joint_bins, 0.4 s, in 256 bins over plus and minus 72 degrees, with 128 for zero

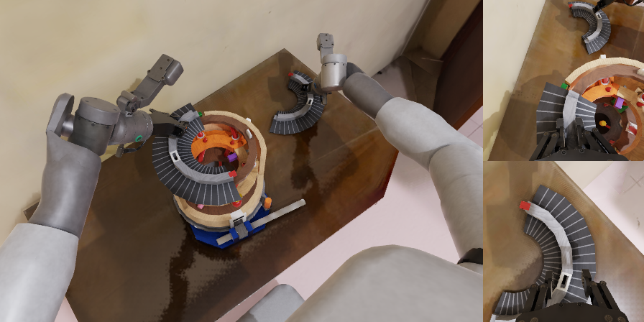R joints 35 46 -31 -51 91 40 -41, 525 -578 63, 37 -33 -87, -66 -75 0, 38. L joints -82 9 82 -58 -55 43 -35, 555 -136 275, 19 -65 -74, -96 -28 -1, 16. Camera 130 48 901, 37 -31 -88, -65 -76 0

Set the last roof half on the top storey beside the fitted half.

128 128 128 128 128 128 128 135 129 128 128 128 128 127 128 0
